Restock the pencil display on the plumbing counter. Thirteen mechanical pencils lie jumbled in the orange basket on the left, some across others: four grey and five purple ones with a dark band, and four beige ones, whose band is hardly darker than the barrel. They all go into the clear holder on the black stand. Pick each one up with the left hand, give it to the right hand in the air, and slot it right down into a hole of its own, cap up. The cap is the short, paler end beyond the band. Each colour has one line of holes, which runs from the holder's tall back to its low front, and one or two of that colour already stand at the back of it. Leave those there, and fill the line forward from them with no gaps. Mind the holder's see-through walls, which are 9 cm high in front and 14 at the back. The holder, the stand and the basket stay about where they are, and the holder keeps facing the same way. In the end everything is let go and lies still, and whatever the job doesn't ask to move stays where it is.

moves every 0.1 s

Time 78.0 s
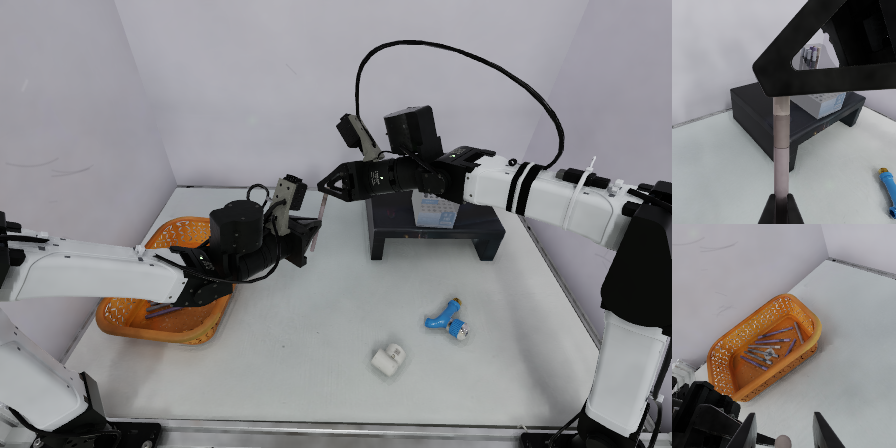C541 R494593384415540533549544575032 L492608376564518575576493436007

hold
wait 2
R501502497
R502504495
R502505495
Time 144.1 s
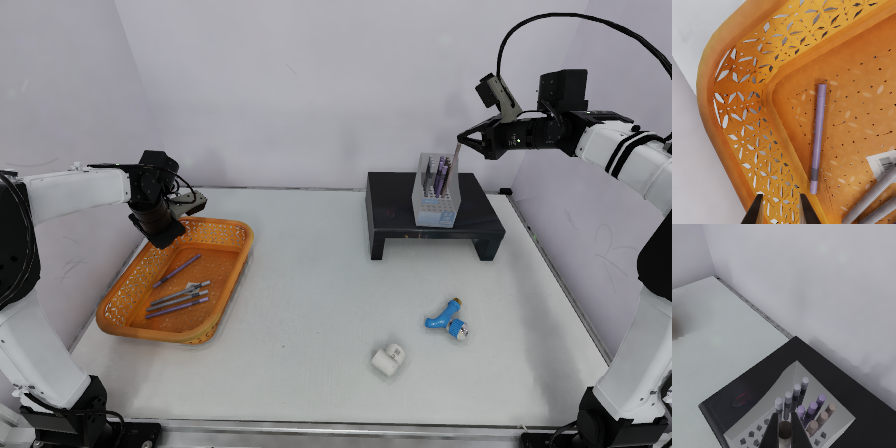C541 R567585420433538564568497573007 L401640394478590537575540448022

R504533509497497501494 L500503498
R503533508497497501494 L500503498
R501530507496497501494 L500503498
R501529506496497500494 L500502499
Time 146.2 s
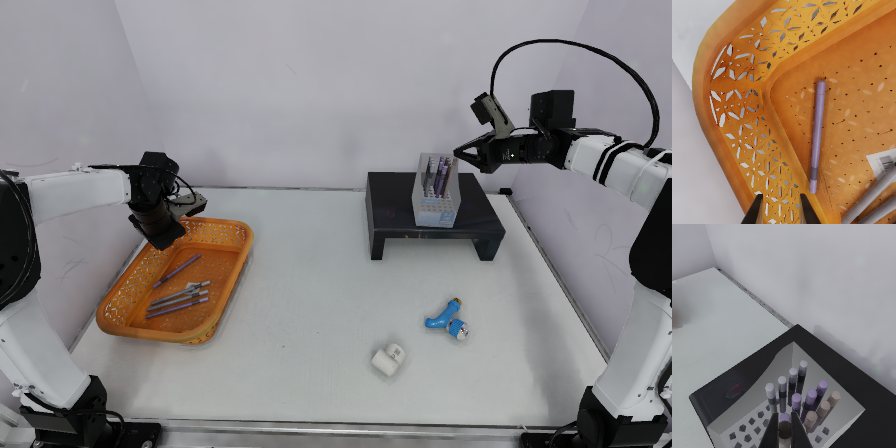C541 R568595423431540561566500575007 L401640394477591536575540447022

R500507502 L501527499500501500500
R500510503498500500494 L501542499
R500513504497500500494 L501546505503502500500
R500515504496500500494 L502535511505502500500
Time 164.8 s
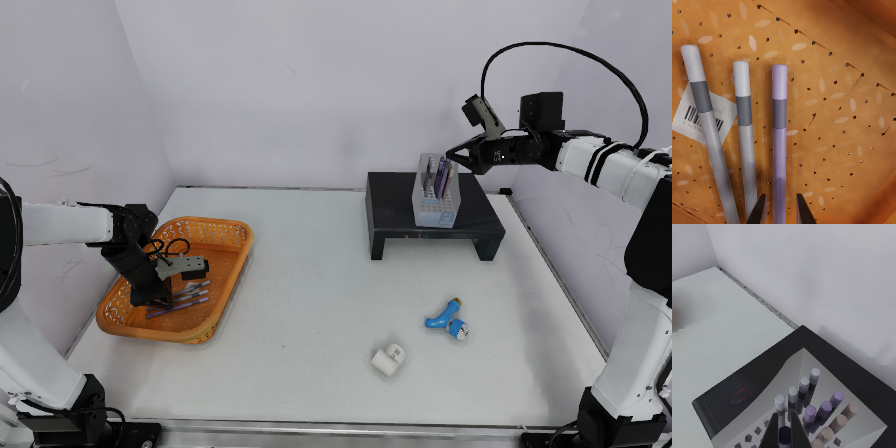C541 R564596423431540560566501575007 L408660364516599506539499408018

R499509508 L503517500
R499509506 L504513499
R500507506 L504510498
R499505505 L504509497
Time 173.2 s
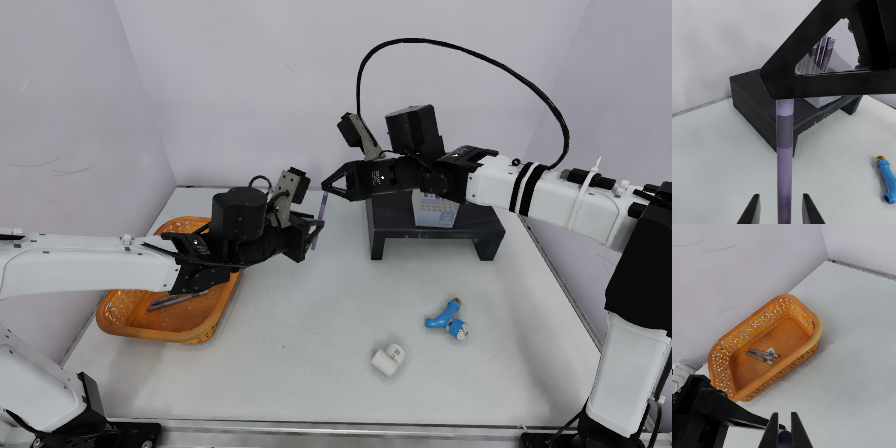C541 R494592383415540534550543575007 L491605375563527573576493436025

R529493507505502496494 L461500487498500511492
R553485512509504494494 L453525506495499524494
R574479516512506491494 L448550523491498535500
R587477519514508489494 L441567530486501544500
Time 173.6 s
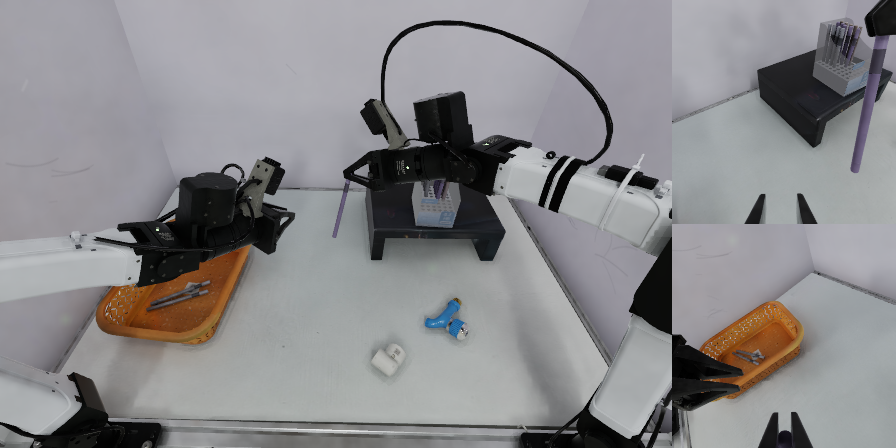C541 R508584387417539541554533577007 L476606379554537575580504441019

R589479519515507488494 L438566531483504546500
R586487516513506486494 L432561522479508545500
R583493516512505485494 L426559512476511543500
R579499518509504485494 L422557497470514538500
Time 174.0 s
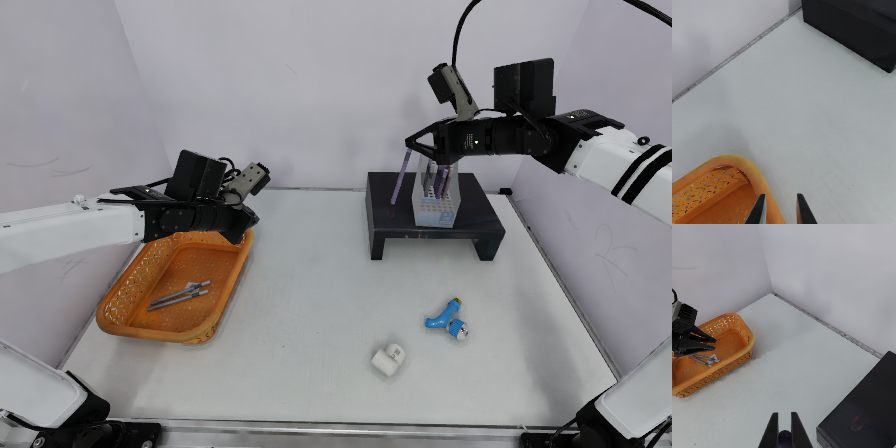C541 R535573393425536556563514576007 L453619391532566567576525439019

R575498520509503486494 L419554487466516534500
R563500531507502489494 L421546474463518527500
R554497541506500492494 L424540463461519521500
R536507550503498495494 L438532456463519514500
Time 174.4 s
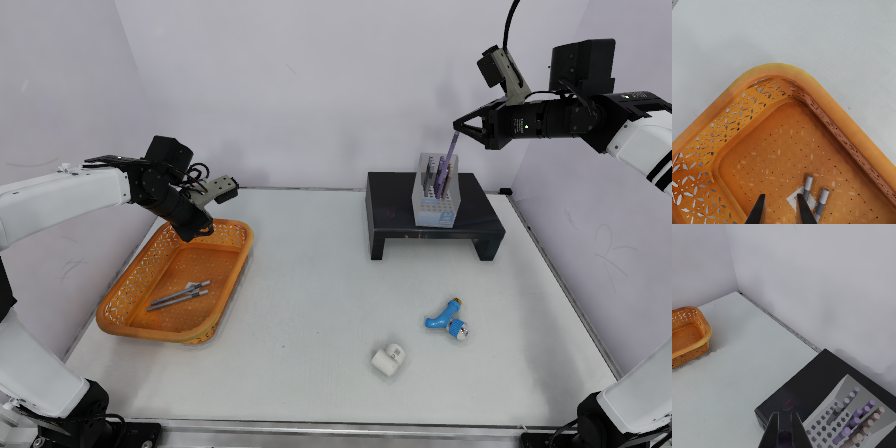C541 R557566402432535564568498573007 L426628390515589543565524427019

R525525558498497497494 L451525453466518508500
R513551548493497498494 L466527455470516504500
R507562536493498499494 L473529459473514501500
R505557522495499499494 L484532468479511499500
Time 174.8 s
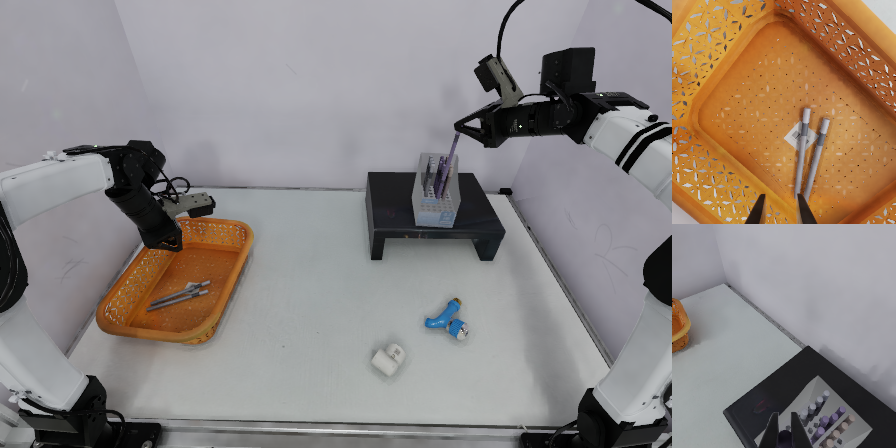C541 R561577414432539562567499574007 L413634382512597520556510418019

R505549517 L493533476484509498500
R507538516 L501524482490507497500
R509533515 L505520483491505497500
R509529513 L505516486492504497500
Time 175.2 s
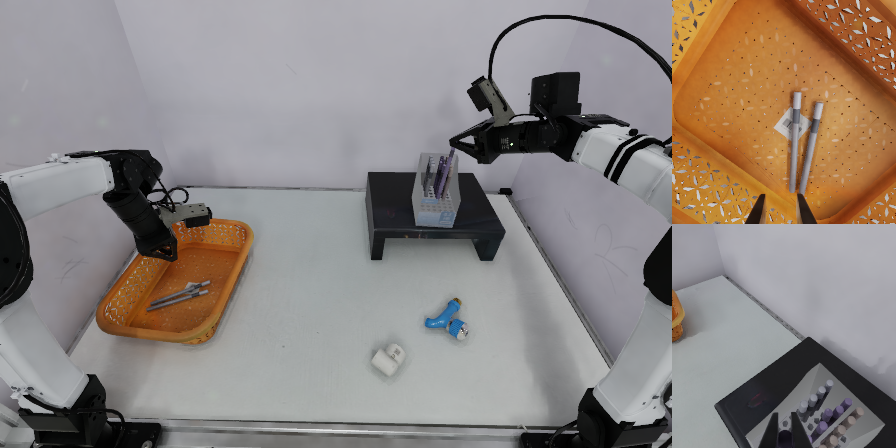C541 R562585416432539562566498575007 L411638380512598514552505415019

R509528512 L504514488493503497500
R508526510 L504514488493503498500
R507525510 L504514488493502498500
R507523509497500501494 L504513489494502498500
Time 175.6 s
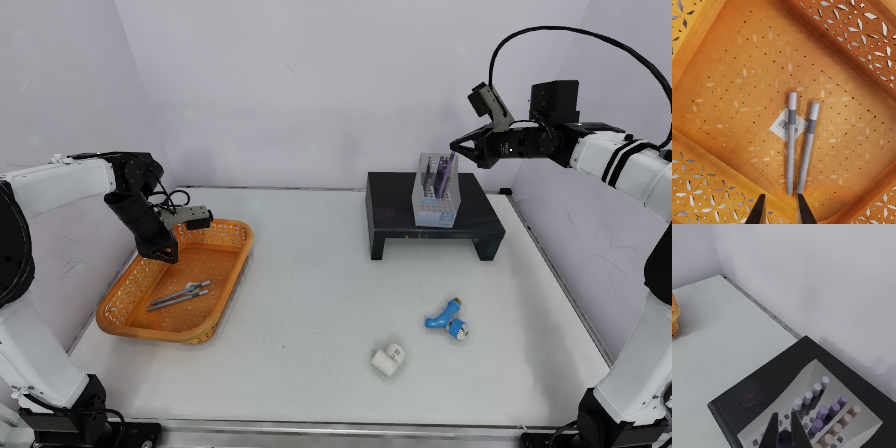C541 R562587417431537562566497575007 L411640378513598511551503414019

R506521508496500501494 L503509491495501498500
R506521508496500501494 L502504494497501499500
R505521507495500500494 L501500497
R505522508495501500494 L500499497
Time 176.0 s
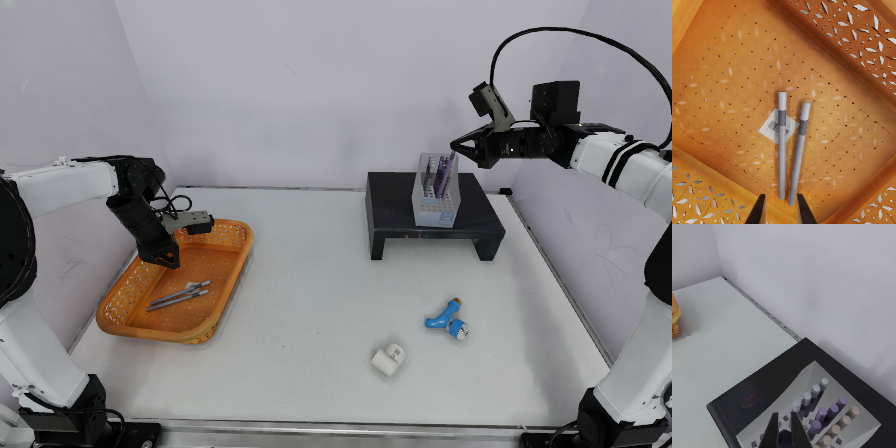C541 R563587417431537562566496575007 L412642377515599508550500414019

R505522508495501500494 L500499498
R505521507495501500494
R503516505496501500494
R501508501
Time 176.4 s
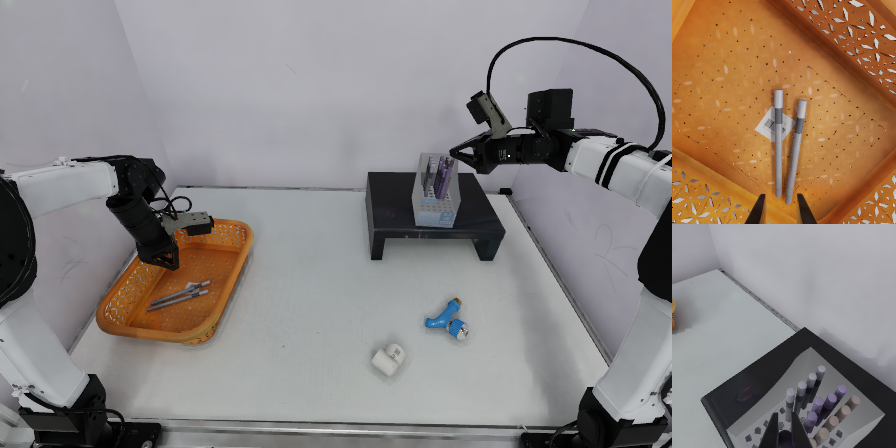C541 R564593419432540561567499575007 L412642376515599507550499414019

hold
R499497499
R499497499
R499497499
R499497499
R499497499
R499497499
R499497499
R500497499
R500497499
R500503501499500500494 L500513502
R499508502 L499526501
R500512504497500500494 L499541501
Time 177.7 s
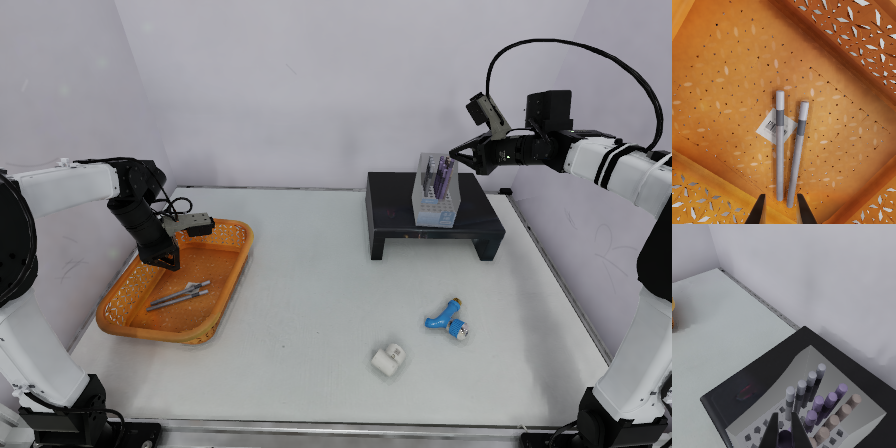C541 R564594419432540561567500575007 L412644376515599507550498414019

R500515505496500500494 L499552500
R500516505496500500494 L500545503
R500518506496500500494 L500534507504500500500
R500517505496500500494 L500523508505500500500
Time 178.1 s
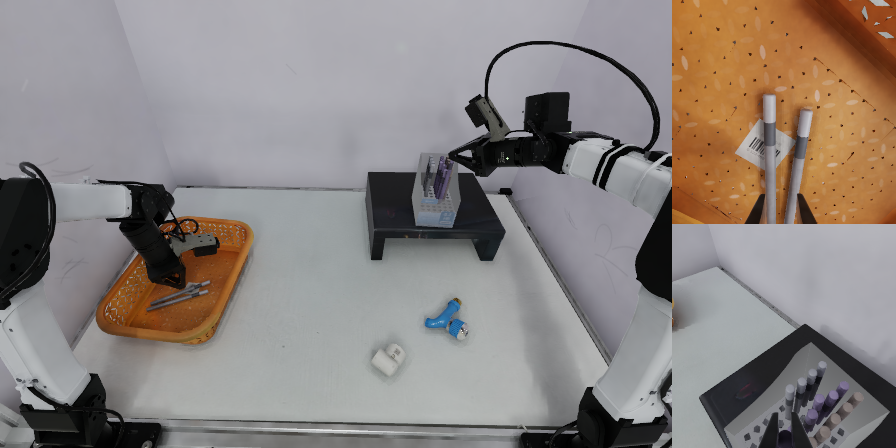C541 R564595420432540561567500575007 L412657375515599504550496414019

R500515505496500500494 L500520507505500500500
R499513504497500500494 L500520504
R499512504497500500494 L500521501
R499512504497500500494 L500518500
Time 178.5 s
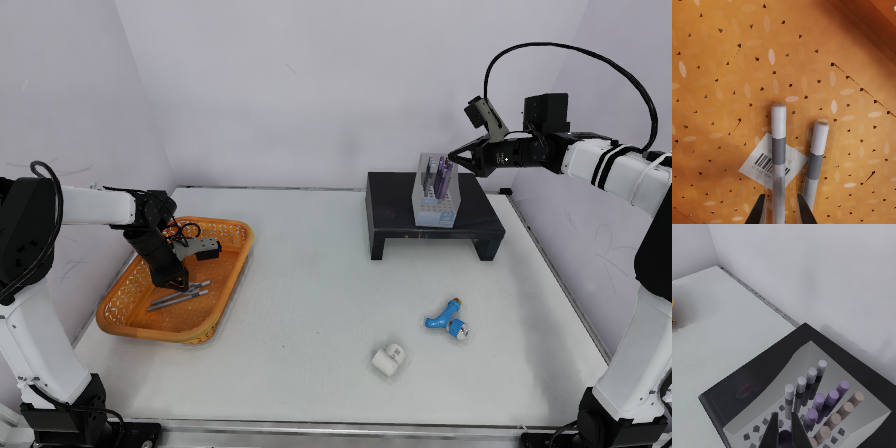C541 R564596420432541561567501575007 L412661376515599507550498414019

R500512504497500500494 L500514500
R500511503 L500510500
R500508502 L500508499
R500503500 L500507498
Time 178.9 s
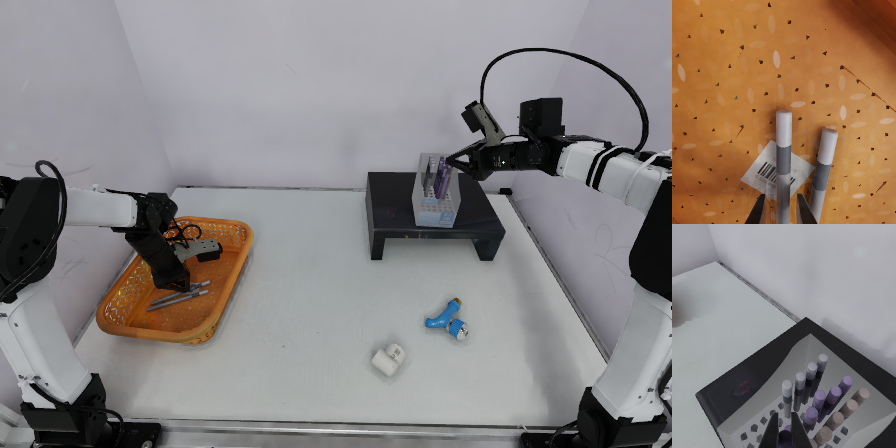C541 R564599421432542560567502575007 L412663377515599508550499414019

L500507496
R500498499 L500507496
R500498499 L500507496
R500498499 L500505497
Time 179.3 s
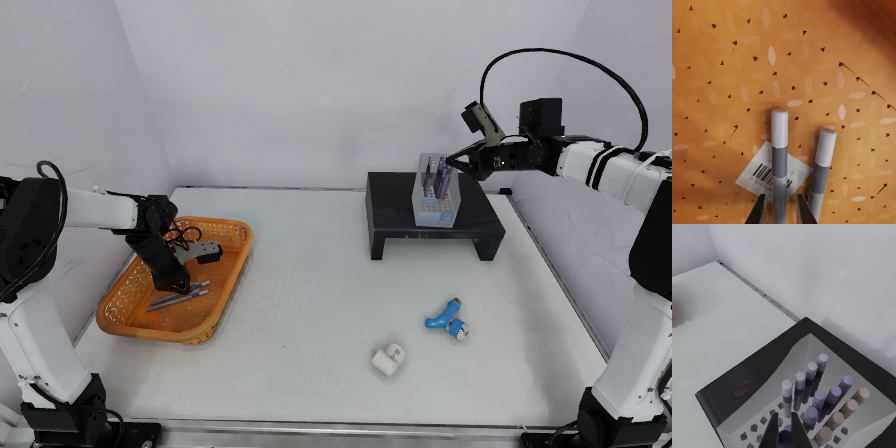C541 R564599421432542560567502575007 L412664376515599508550499414019

R500498499 L500503499
hold
hold
hold
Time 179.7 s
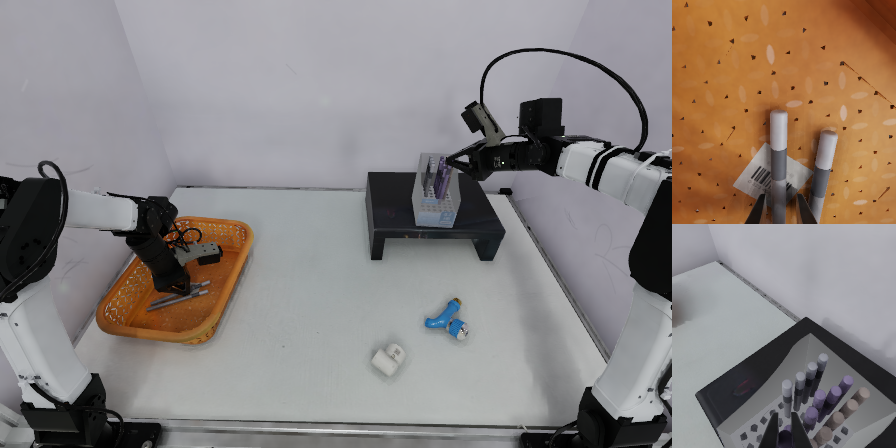C541 R564599421432542560567502575007 L412665376515599508550499414019

hold
R501498499
R500502500 L500499500500500500482
R500506501499500500494 L500500500499500500482
R499508502 L500500500499500500492
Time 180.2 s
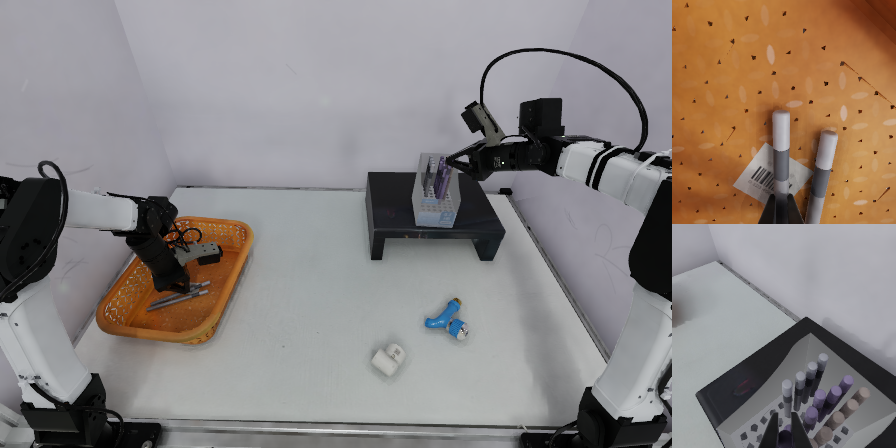C541 R564599421432542560567502575007 L412665377515599508550499414007

R500509502498500500494 L500500500499500500494
R500509502 L500484500499500500494
R500509502 L501468500500500500494
R499509502 L502440502500500499494
R499509502 L504415505503500498494
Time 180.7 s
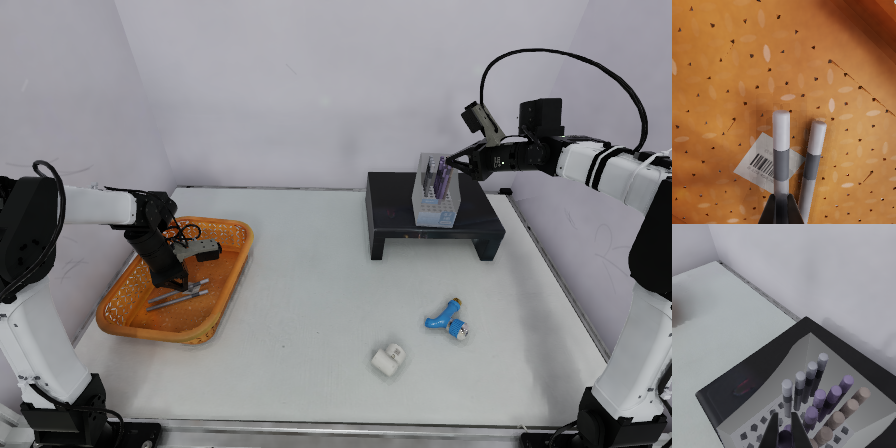C541 R564600421432542559567503575007 L412659377515599506550497414007

R500508502498500500516 L504397505507500493494
R500506502499500500516 L505392498508500488494
R500489501499500500540 L510401494508500484494
R500473500500500500527 L514410494508499483494
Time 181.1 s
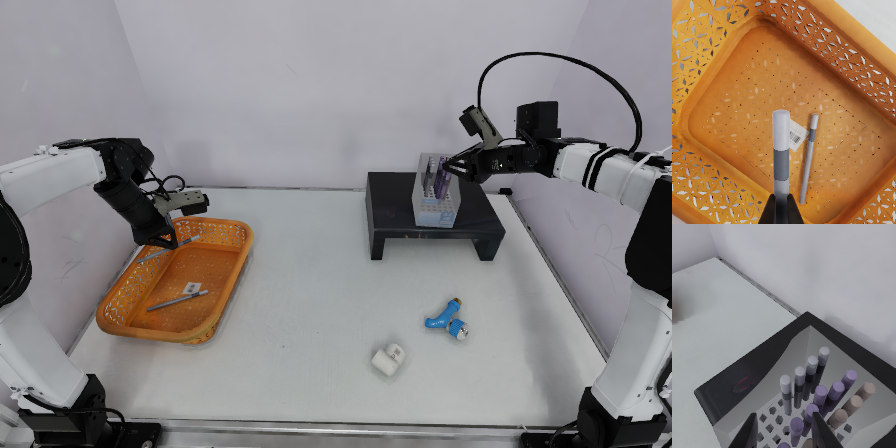C541 R564601421432544558567505574039 L413629382523596518551504414007

R493458493499499501517 L533427507513498487494
R485449486499499502500 L549439519517496491494
R470463470495497504500 L567450527522493491494
R456478456492496506500 L581454535526491490495
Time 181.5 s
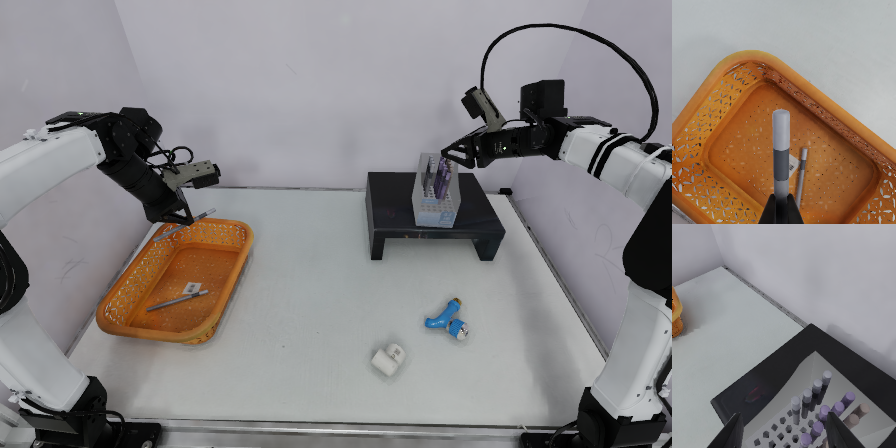C541 R562592421431544558566507574048 L425617385530592526552507415007

R442485442490495507500 L583456536530486486495
R437484434490496509500 L582457535532482482495
R437481434491497509500 L583462523531481475495
R439481437492498510500 L584462516530481469495
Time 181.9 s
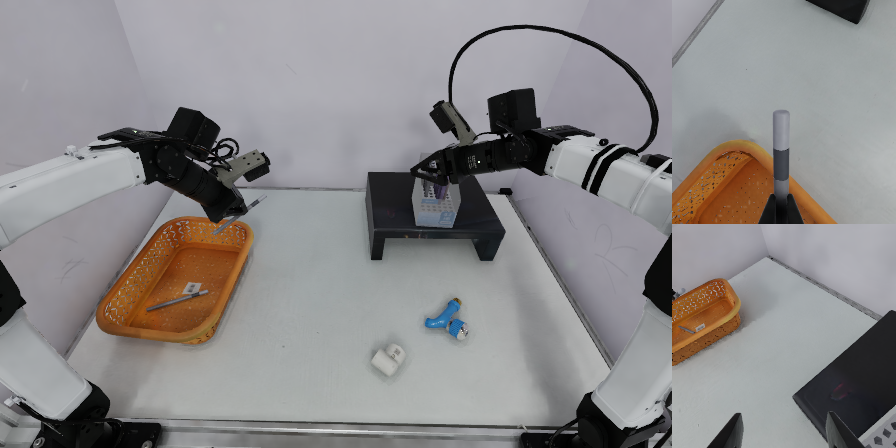C541 R539593399422547542557525578048 L456613389538579547559519421007

R440482441493499511500 L584462504528482461495
R440484443493500511500 L583458496526483455495
R442484452493501511500 L575455490523485452495
R444482460495502511500 L568450487521487451495
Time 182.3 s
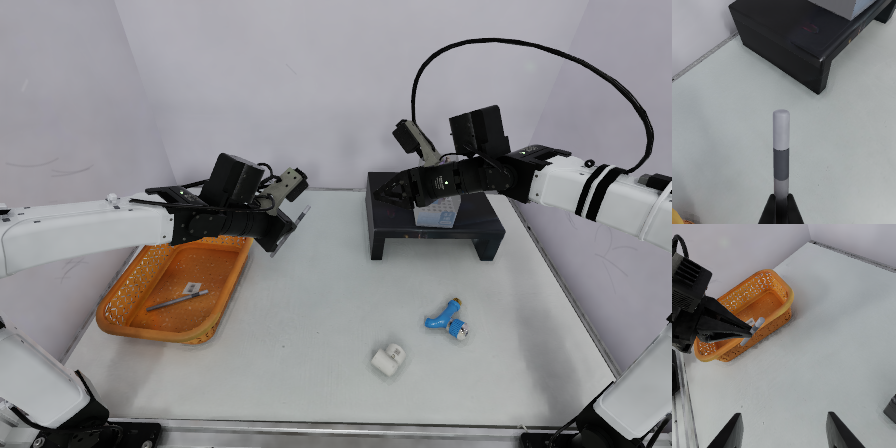C541 R521594381418547532551537578048 L479616382552562559568512428007

R450482482498503510500 L551446493519488456495
R454485499500504508500 L537445497517489461494
R457488518502505506500 L519448506514490471494
R456491531503505504500 L507456509511492479494
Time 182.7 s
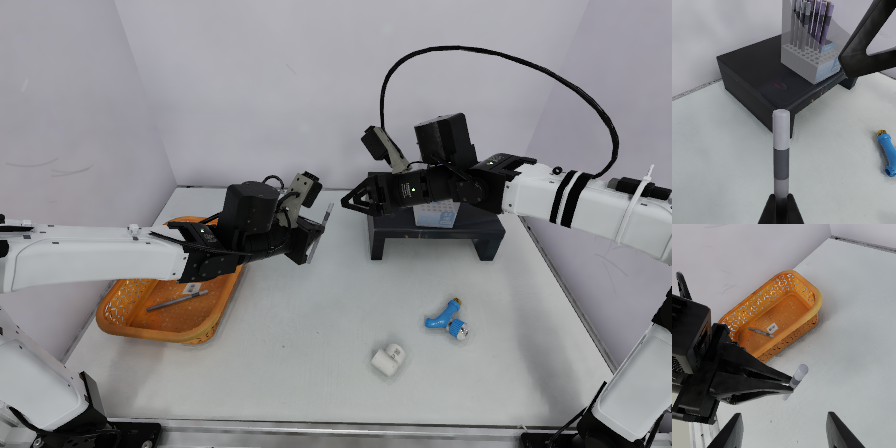C541 R504595376415545528549545575048 L494611376564538567573497432007

R462489530505505504500 L500465510508493486494
R470484524506504504500 L499473508506495489494
R482480514507503504500 L498478506506496492494
R490476509507502505500 L498479506505496492494
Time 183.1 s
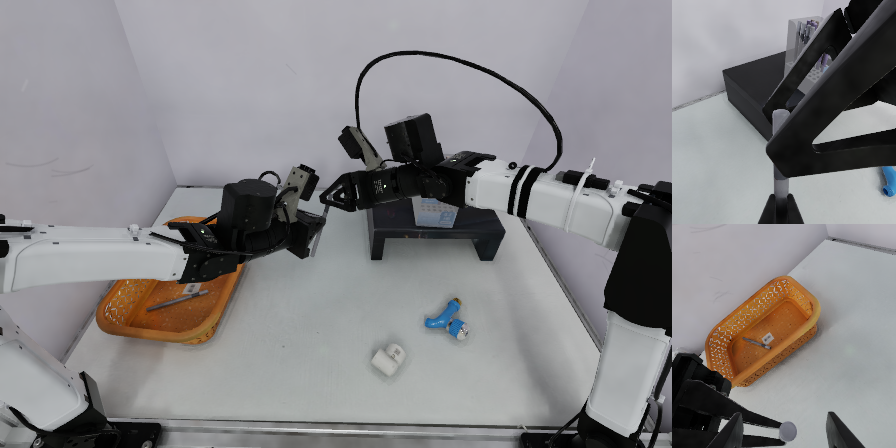C541 R496598382416545529550546573048 L494607378564532570575494434007

R495477506507502504500 L498481505505497494494
R496478505506502504500 L498484503504498495494
R496478505507502504484 L499488501503499497494
R496479505507502504484 L499492500
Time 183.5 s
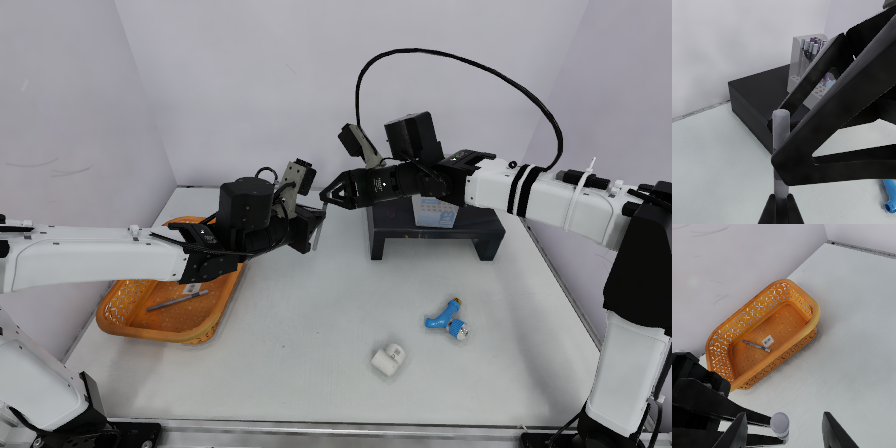C541 R495597383416544531550545574038 L494604379563527572576493436007

R496481504506502503489 L499495499
R497486501504501502500 L499496499
R498491500503500501500 L499498499
R500496500
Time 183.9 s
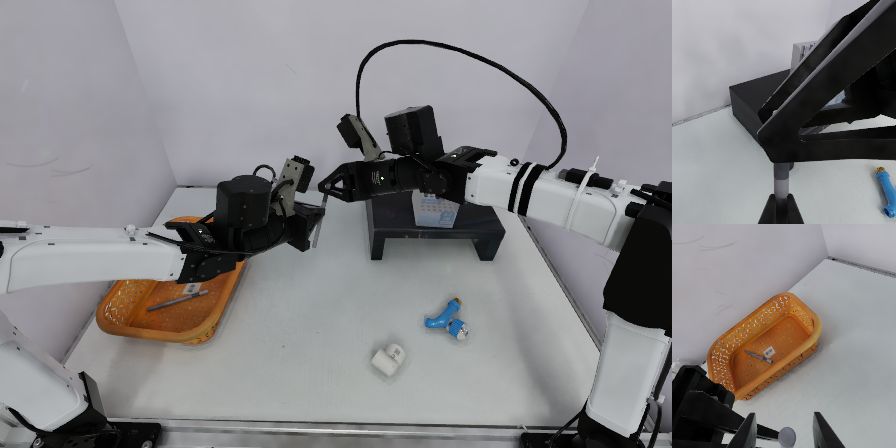C541 R494593384415541533550543575032 L494603379564526573576493436007

L500502500
L500503500
L500503500
L500503500
L500503500
L500503500
L500503500
L500503500
L500503500
L500503500
L500503500
L500503500
L500502500
R501501500499500500468 L500502500
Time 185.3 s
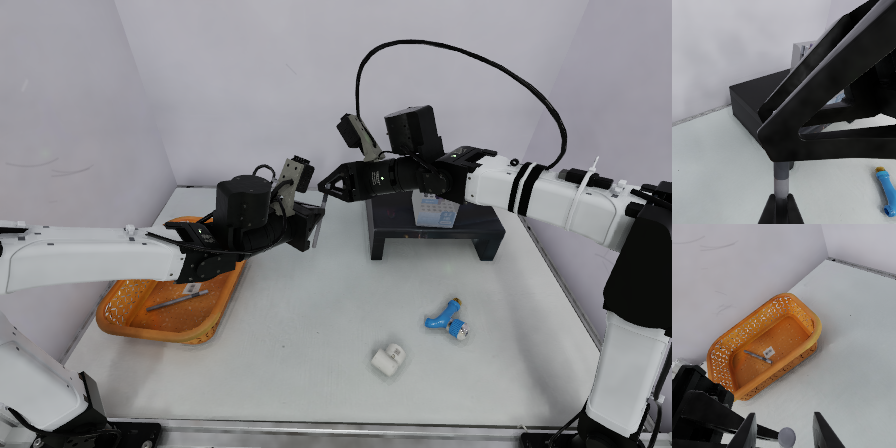C541 R494592384415540533550543575032 L494603379564526573576493436007

R501500500499500500468
R501501500499500500483
R501500499499500500494
R501500499499500500494
R500500499499500501494
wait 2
L500501500500500500520
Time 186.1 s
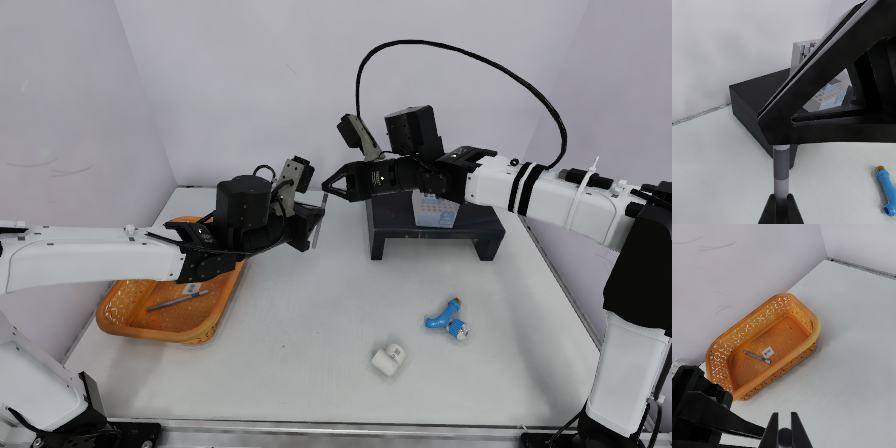C541 R494593384415541534550543575007 L494603379564526573576493436007

L500501500500500500520
L500501500500500500518
hold
hold
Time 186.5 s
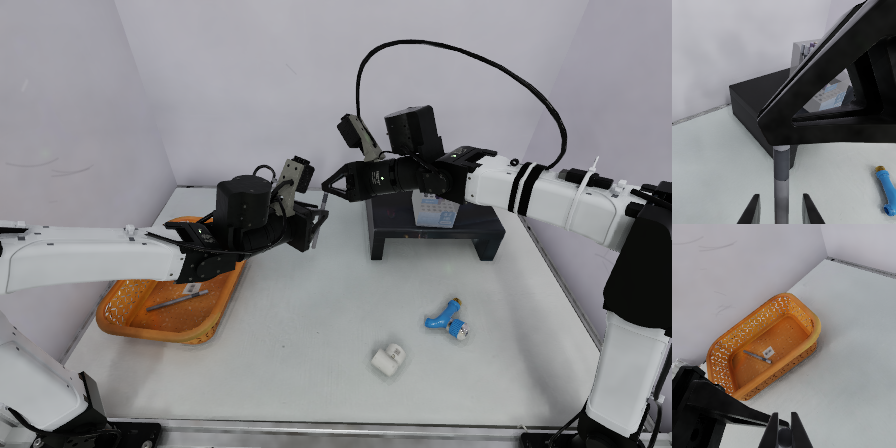C541 R494593384415541533550543575007 L494603379564526573576493436026

hold
L491495491
L482489482
R516495503504501498494 L469493483499500507500
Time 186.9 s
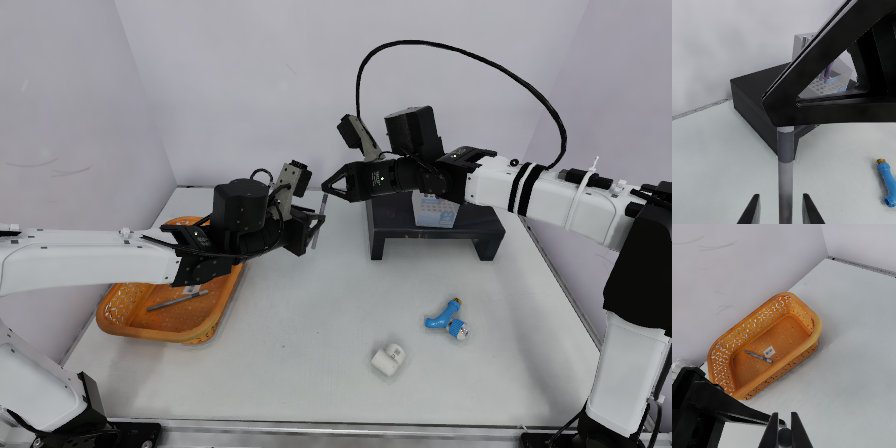C541 R494593383415541533550544575007 L491604376563529572576493436026

R531489507507503496494 L460492488499500511500
R556477512513504493494 L451510508498499523500
R577468519518506490494 L442535524495499534500
R589467521520507487494 L434554529490501543500
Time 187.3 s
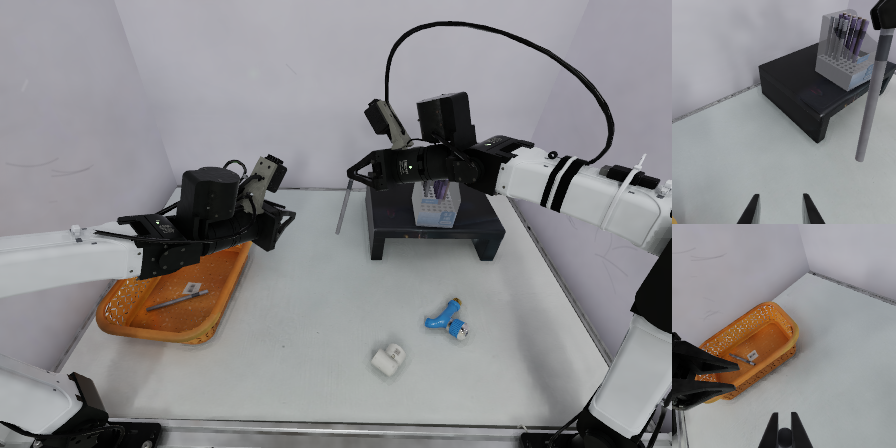C541 R506587387417539540554536576007 L478604378556536575579503439026

R591472519520507485494 L430556527487505546500
R586481518518505483494 L427550517483510544500
R582489519515504482494 L423547508480513541500
R573498530512503483494 L420544493475516537500
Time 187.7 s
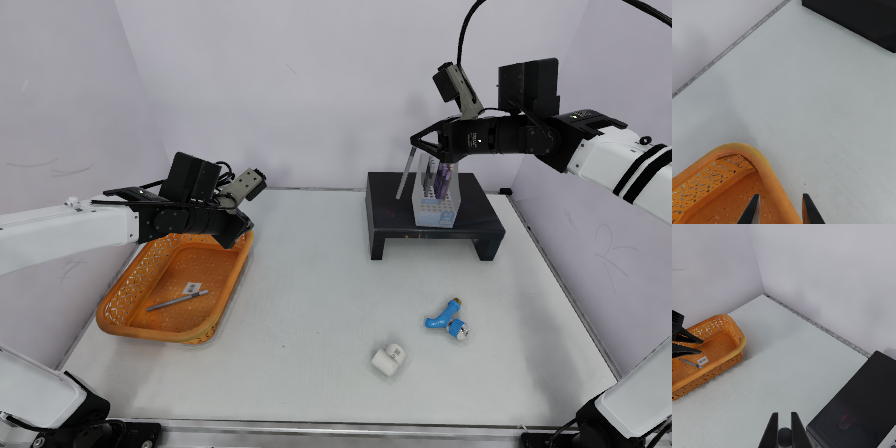C541 R538573396428536559566512574007 L450621389530569565572528437026

R564499540510501485494 L418541483471518533500
R545501552507499490494 L421535469467521526500
R529511562503497493494 L423529459464522520500
R513538557498496494494 L438520453466521512500
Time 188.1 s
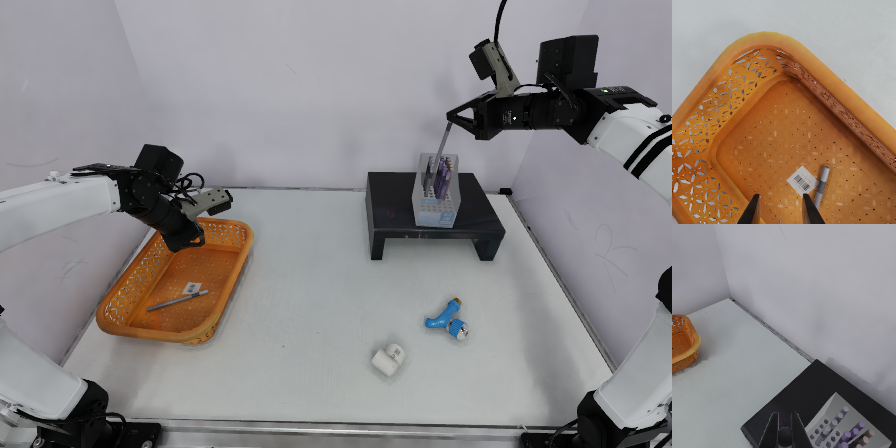C541 R554568411433534565569499572007 L422631385514591540558525422026

R506557547495495495494 L452514451469520506500
R502560530495496496494 L467514454473519501500
R501552522499497498494 L474516458476517499500
R503544516 L485520469482513498500
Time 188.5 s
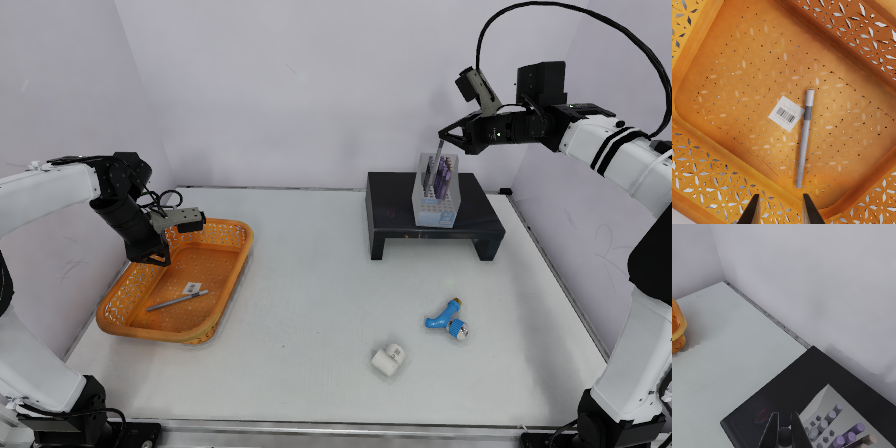C541 R555583419432539562567501574007 L408637374512598515547508412026

R504538515 L494522478488510497500
R506529514 L502515485493507497500
R506524513 L504511487494505496500
R505523511 L504506493496503497500
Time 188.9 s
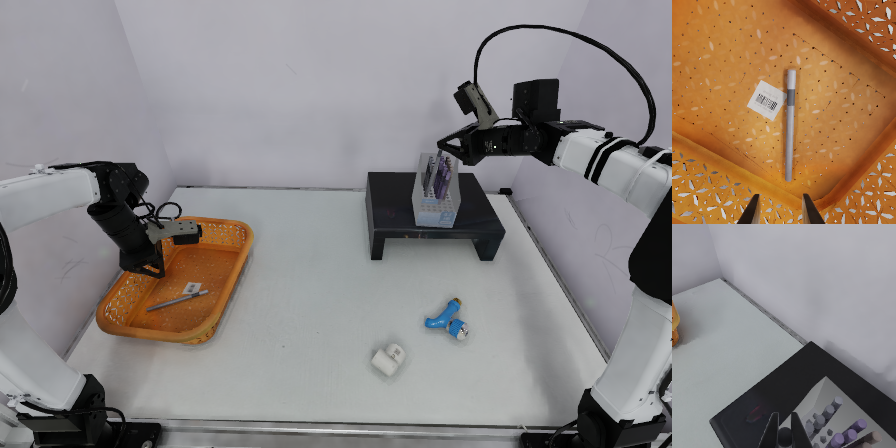C541 R557588420432538562567500574007 L407640371513599509542503409026

R504523509 L504503496497502497500
R503522508 L504503496497501497500
R503519508 L504503496497501497500
R502518508 L504503496497501497500
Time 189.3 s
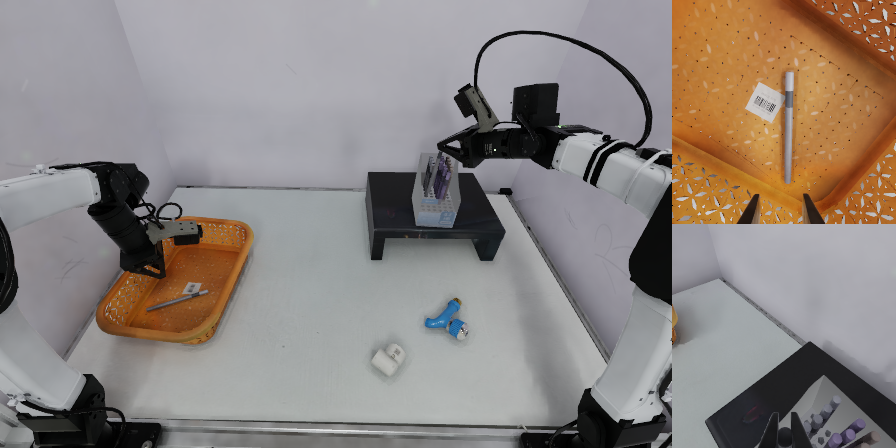C541 R557590421431537563567499574007 L407641371514599508541502409026

R502518507498499498494 L502502496497501498500
R502518507497499498494 L501501496
R502519507497499498494 L500500496
R502517507497499498494 L500499497
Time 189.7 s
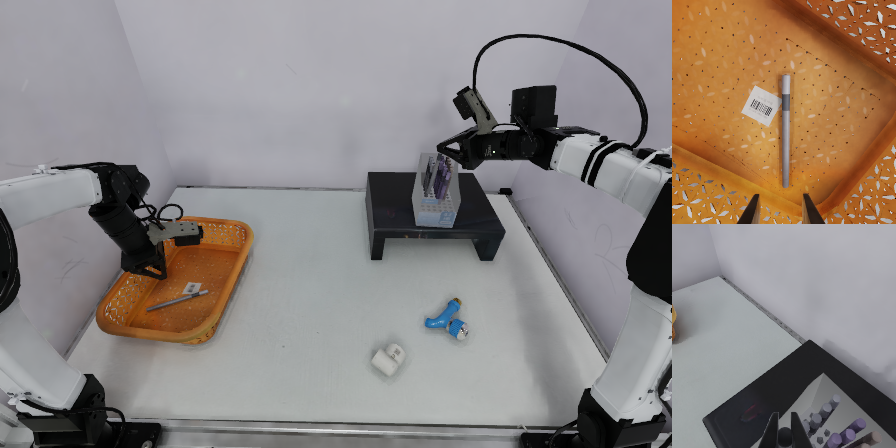C541 R557592422431538562567499575007 L408642370516599507540500408026

R502512505 L500499498
R501503501
R500495499
R499493498
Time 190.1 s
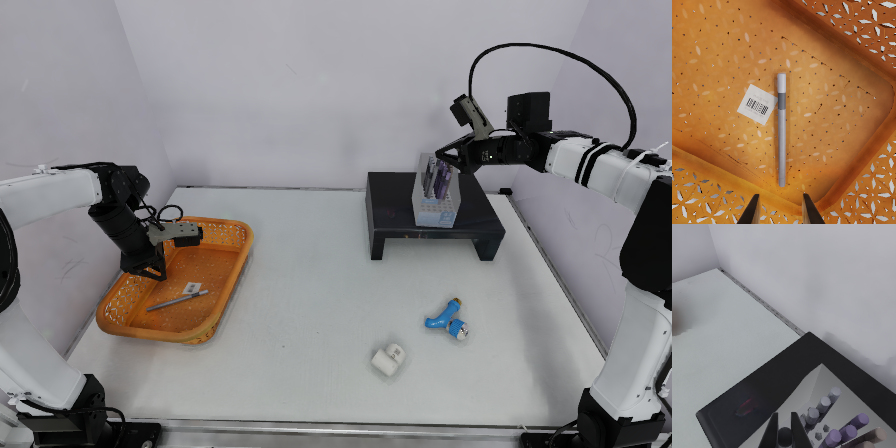C541 R558596423431540561566500575007 L408642370516599506540499408026

R499493498 L500498501
R499493499 L500499501
R499495499 L500499501
R499496499 L500499502
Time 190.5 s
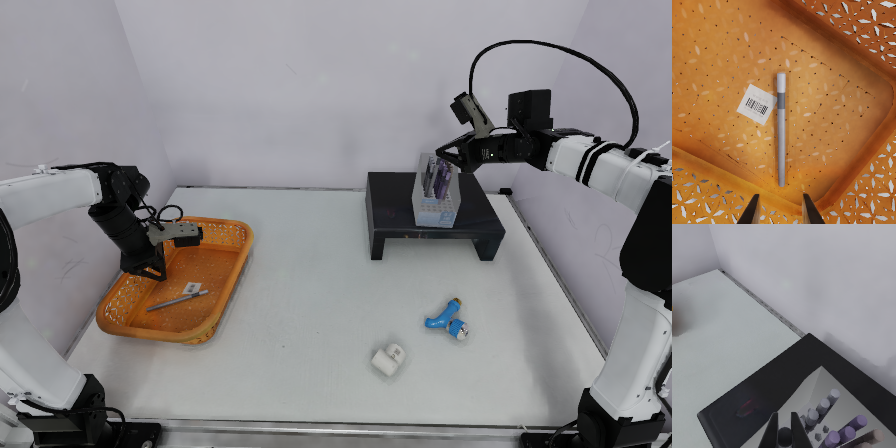C541 R558595423431540561566500575007 L408642369516599506540499408026

R500497499 L500498502
R500498499 L500499502
R500498499 L500499502
R500498499 L500499501
R499499500 L500499501
R499500502500499500494
R499500502
hold
R500504502
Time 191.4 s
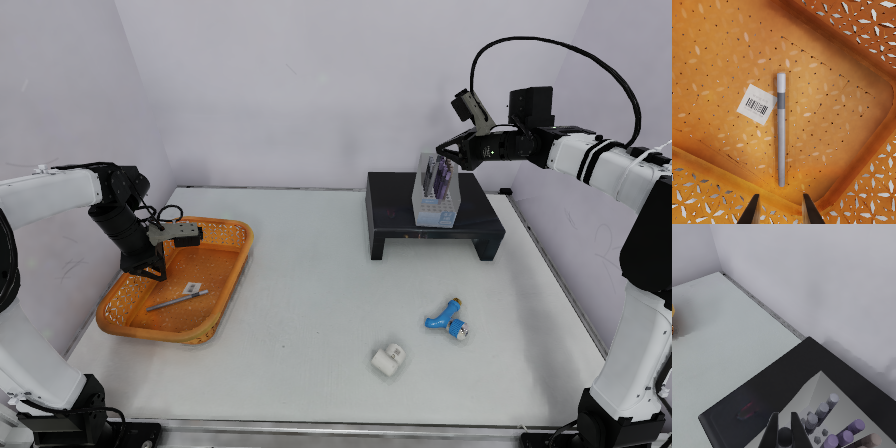C541 R557593423431539561566499575007 L408642369516599506540499408026

R500506501
R500506502
R500506502
R500506502
R500505502
R500503501
